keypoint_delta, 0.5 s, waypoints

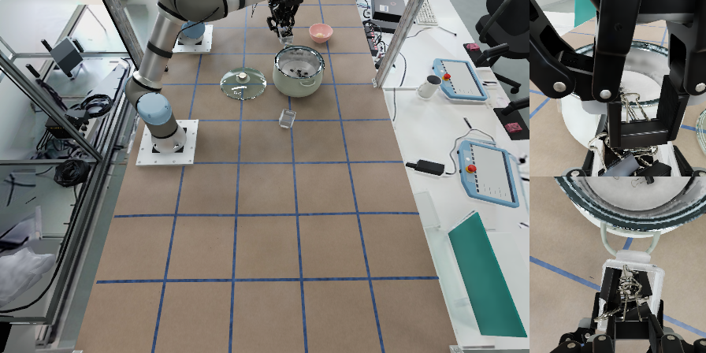R 95 815 1313, 0 100 0, -91 0 -42, 31. L 99 867 1309, 27 46 -85, -95 0 -30, 64. Camera 1015, 0 88 48, 100 0 0

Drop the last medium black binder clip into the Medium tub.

R498500504471500488528500513 L500500500538500512462500488
